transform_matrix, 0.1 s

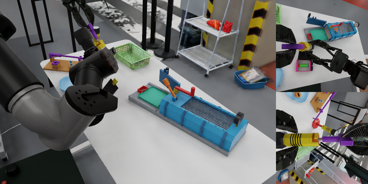R 423 40 222, 48 81 -33, 83 -30 47, 35. L 390 110 326, 27 -51 -82, -96 -5 -29, 13. Camera 63 -853 722, 40 70 -59, 87 -50 0
right matrix: -0.282 0.831 0.479 0.423 0.499 -0.299 0.813 0.040 0.819 0.469 -0.330 0.222; gripper: 0.035
left matrix: -0.102 -0.957 0.272 0.390 -0.862 -0.052 -0.505 0.110 0.497 -0.286 -0.819 0.326; gripper: 0.013

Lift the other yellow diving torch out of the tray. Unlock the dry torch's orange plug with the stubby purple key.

right matrix: -0.282 0.832 0.477 0.422 0.499 -0.298 0.814 0.041 0.820 0.468 -0.331 0.223; gripper: 0.000
left matrix: 0.035 -0.963 0.269 0.390 -0.842 -0.173 -0.511 0.109 0.539 -0.208 -0.816 0.324; gripper: 0.000
